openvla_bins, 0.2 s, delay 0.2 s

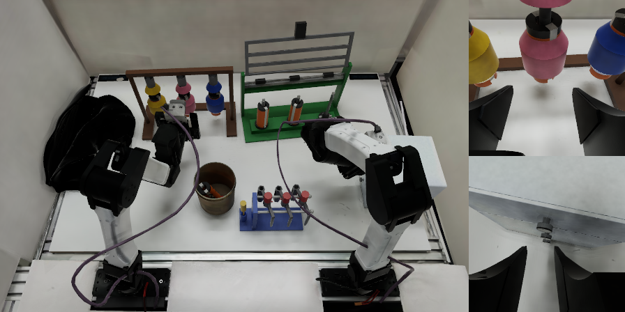R 369 30 968, 87 12 48, 16 84 -51, 32. L -165 -122 1074, 7 -80 59, 100 4 -6, 73. Camera 954, -2 -52 -85

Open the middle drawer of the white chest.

129 128 128 127 129 129 96 128 128 128 128 128 128 223
